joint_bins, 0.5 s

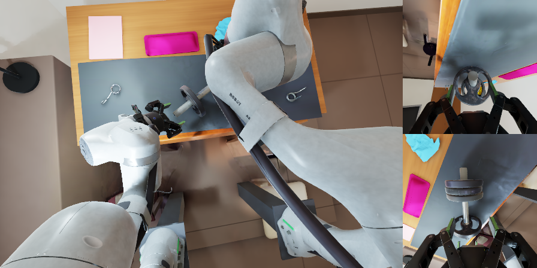R joints 55 32 -38 -91 20 117 71, 627 -22 205, 3 -2 -100, -84 -55 -2, 82. L joints -5 12 -2 -137 -87 148 -47, 537 173 101, 34 -57 -75, 86 50 1, 83. Camera 396 136 737, 7 -8 -99, -14 -99 7

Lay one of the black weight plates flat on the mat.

124 140 136 130 134 138 128 242 127 143 121 139 111 132 140 240
